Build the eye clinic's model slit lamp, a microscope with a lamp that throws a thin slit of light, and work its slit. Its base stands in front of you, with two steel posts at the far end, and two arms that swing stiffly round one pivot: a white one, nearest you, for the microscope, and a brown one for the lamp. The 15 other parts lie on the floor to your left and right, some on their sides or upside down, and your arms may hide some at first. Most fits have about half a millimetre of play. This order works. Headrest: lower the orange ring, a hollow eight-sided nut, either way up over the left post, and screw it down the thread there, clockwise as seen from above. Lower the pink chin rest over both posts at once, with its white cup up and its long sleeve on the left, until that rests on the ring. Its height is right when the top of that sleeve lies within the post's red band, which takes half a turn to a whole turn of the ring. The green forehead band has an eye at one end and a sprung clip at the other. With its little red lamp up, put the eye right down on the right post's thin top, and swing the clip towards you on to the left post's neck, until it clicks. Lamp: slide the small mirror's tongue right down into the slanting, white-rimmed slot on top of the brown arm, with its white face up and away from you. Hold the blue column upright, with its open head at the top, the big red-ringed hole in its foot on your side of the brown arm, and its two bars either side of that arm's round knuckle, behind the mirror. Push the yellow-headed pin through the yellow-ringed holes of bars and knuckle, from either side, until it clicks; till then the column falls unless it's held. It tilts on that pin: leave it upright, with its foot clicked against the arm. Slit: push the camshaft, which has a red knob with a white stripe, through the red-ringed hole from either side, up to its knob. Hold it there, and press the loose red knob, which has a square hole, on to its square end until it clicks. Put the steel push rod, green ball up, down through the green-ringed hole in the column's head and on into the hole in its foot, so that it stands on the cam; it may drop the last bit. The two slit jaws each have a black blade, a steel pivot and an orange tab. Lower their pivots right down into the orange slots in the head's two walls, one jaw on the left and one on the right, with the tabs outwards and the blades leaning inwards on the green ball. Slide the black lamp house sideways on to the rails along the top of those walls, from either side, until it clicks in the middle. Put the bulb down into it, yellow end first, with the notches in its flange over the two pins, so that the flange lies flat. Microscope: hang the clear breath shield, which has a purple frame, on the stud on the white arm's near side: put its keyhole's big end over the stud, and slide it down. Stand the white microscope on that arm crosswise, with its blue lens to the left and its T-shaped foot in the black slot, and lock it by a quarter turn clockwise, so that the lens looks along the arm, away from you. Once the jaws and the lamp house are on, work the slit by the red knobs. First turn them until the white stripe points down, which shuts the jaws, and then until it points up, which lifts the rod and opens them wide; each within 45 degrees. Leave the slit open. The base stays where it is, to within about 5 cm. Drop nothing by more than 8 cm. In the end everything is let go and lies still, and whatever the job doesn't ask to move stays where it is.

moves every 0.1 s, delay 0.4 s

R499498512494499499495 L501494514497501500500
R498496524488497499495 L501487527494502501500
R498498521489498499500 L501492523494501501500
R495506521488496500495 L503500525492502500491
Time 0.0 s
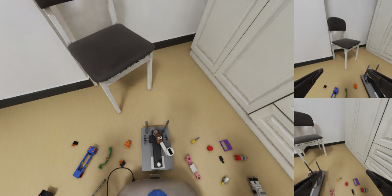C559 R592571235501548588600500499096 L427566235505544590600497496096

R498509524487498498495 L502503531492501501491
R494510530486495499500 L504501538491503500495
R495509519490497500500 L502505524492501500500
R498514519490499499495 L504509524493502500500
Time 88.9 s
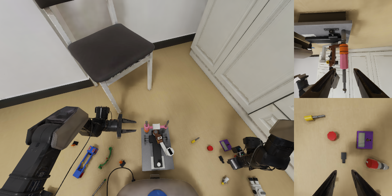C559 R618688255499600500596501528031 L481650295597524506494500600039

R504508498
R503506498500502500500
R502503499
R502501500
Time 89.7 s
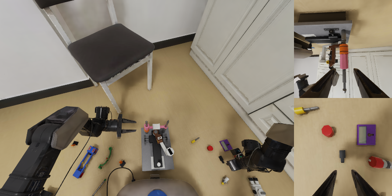C559 R619693253499600500597501525031 L481650295597524506494500600039

R492524501
R493522498
R496520497
R497519497
R497514498
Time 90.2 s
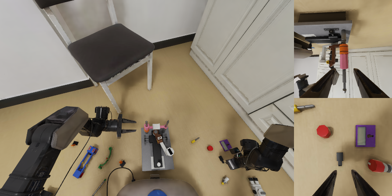C559 R620697255501600501597499526031 L481650295597524506494500600039

R498508499500499501500
R499503501
hold
R499501500500500500469
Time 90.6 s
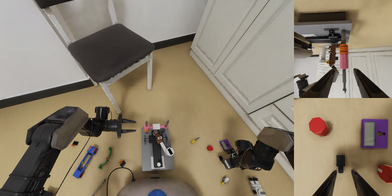C559 R619704255501600501596499526031 L481650295597524506494500600039

R498500500500500500469
R498500500500500500483
R499500500500500500490
R499500500500500500490
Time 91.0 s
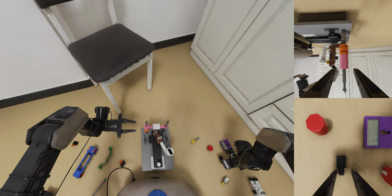C559 R619705255500600501596500527024 L481650295597524506494500600039

R499500500500500500490
R500493501
R501486503
R501475502
R501466504
R501476504
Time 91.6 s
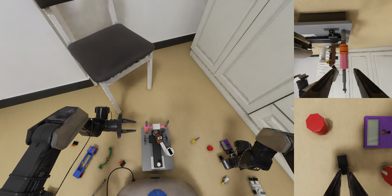C559 R619705255500600501596500526012 L481650295597524506494500600039

R502488506
R503496505
R502498502
R502499500
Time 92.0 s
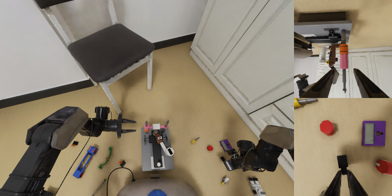C559 R617697253499600499596501527012 L481650295597524506494500600039

R502499500
hold
hold
hold
hold
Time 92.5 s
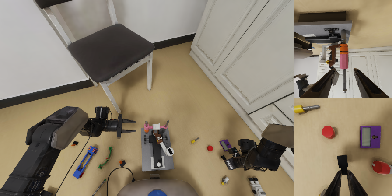C559 R618695255499600501596500527012 L481650295597524506494500600039

R499488502 L509491497501500503500
R498477503500499500490 L517482494502500506500
R487476512503495502490 L521471490504502507500
R476479520506492504490 L521465489505502507500
R471484520506491504490 L516466489504501507500
R466485519506490505490 L516468485502503506500
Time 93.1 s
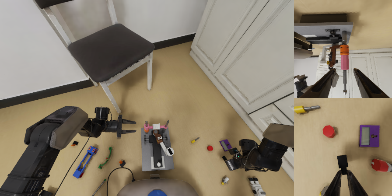C559 R618693254499600500596501527012 L482650294596528507493501600039

R465486519507490505490 L517469480500506506500
R467487517506490505490 L517472480499506505500
R465487515506490505490 L522477484499508502500
R464485516506490506490 L527483486499511501500
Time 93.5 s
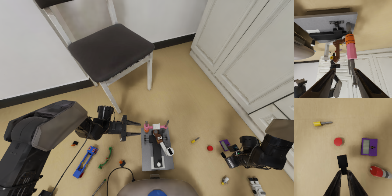C559 R611686259495600506594503535012 L489640289592538506495496600039

R465486514506490506490 L528487488498511500500
R465485514506491505490 L530496492500511501500
R463484512506491505490 L532504496503511502500
R464485511506490506490 L532507497504511501500
